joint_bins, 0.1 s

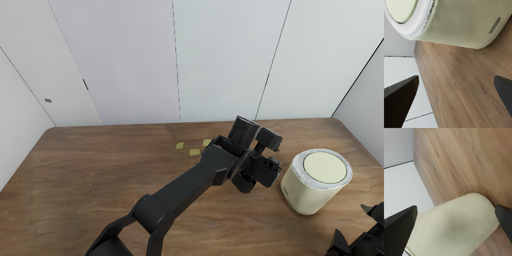R joints -26 22 26 -35 1 106, 199 -349 97, 77 -39 -50, -32 45 -83, 85. L joints -44 120 100 -16 23 93, 375 -206 108, 25 -80 -54, -38 44 -82, 84. Camera 58 43 574, 72 -5 -69, -7 -100 -1

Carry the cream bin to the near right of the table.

done
